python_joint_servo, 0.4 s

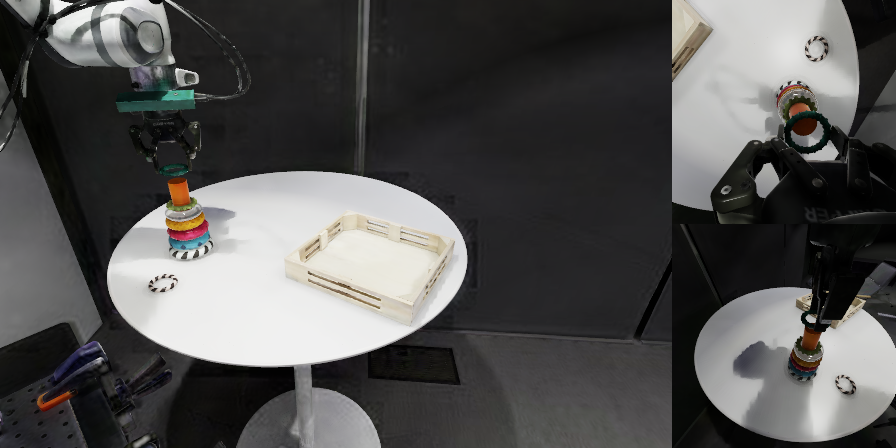R joints 11 16 26 -114 -8 129 -19, 482 352 219, 0 -1 -100, -87 49 0, 64. Camera 189 -478 520, 61 63 -48, 72 -69 0
arm.servo_j([0.200, 0.279, 0.453, -1.995, -0.134, 2.252, -0.328])
arm.gripper.move(0.064)

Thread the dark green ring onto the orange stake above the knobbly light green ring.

arm.servo_j([0.203, 0.313, 0.445, -2.018, -0.154, 2.305, -0.322])
arm.gripper.move(0.025)
